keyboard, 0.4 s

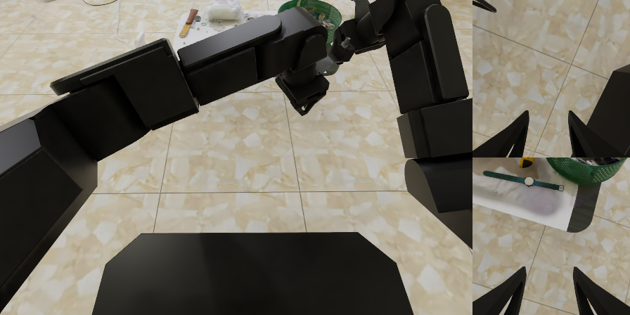R 267 331 496, -11 85 51, 95 -7 32, 52. L 140 356 340, 25 96 9, 36 -1 -93, 44. Base. Camera 462, -1 87 49, 100 1 0

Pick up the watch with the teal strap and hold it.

R> x1 L> x1 B 20 7 -0.6
